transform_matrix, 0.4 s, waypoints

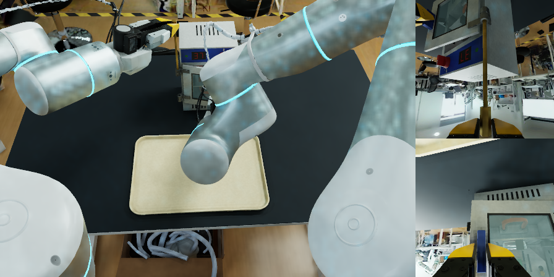R 814 -63 125, 84 -19 -51, 23 97 0, 10. L 856 84 338, 73 -64 -23, 66 75 1, 13. Camera 76 26 857, 62 -3 -79, -4 -100 1
right matrix: -0.494 0.227 0.839 0.814 0.119 0.974 -0.193 -0.063 -0.861 0.004 -0.508 0.125; gripper: 0.010
left matrix: -0.168 0.657 0.735 0.856 0.153 0.754 -0.639 0.084 -0.974 0.005 -0.227 0.338; gripper: 0.013

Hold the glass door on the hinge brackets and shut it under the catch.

right matrix: -0.494 0.226 0.840 0.815 0.119 0.974 -0.192 -0.063 -0.861 0.005 -0.508 0.125; gripper: 0.000
left matrix: -0.170 0.655 0.737 0.855 0.149 0.756 -0.638 0.085 -0.974 0.002 -0.226 0.329; gripper: 0.000
